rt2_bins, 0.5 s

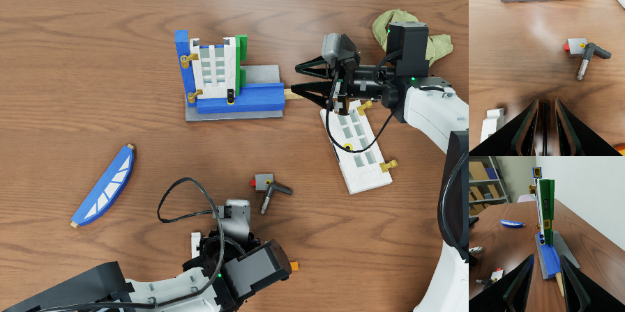R 455 -79 145, 22 94 -27, 97 -24 -5, 37. L 206 39 17, 63 -6 -77, -6 -100 2, 24. Camera 34 36 901, 34 0 -94, 0 -100 0

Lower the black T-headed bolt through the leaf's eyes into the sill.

0 128 128 128 128 128 128 149 128 128 128 128 128 128 192
